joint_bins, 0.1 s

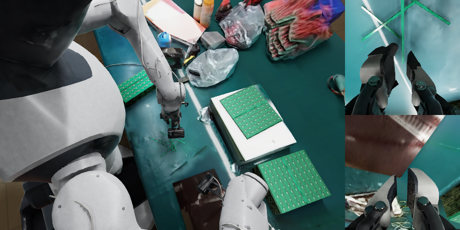R joints -4 -17 -21 -106 -70 -55 32, 321 -355 100, 0 0 -100, 94 34 0, 12. L joints 8 -76 32 -86 38 -24 -48, 313 67 25, 0 0 -100, -92 39 0, 10. Camera 105 -336 968, 22 40 -89, 88 -48 0

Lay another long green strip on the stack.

128 128 128 128 128 128 128 23 129 128 128 129 129 128 129 23
